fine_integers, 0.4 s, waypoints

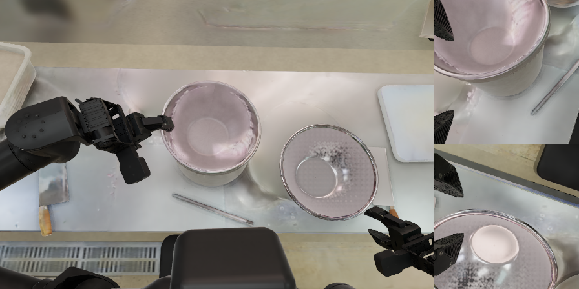R 183 -475 194, 38 13 -92, 86 32 40, 54. L 398 174 334, 23 -26 -94, -36 87 -33, 93. Camera 130 21 1055, 33 -2 -94, 1 -100 3
18277,-47531,19446,16398,23450,4861,5384,39839,17368,33396,-6036,28725,-4542,9334

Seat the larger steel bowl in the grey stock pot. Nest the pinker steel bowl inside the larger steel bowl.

20363,-46592,14217,16493,23399,4935,5469,40509,16309,29650,-6056,28810,-4520,5515
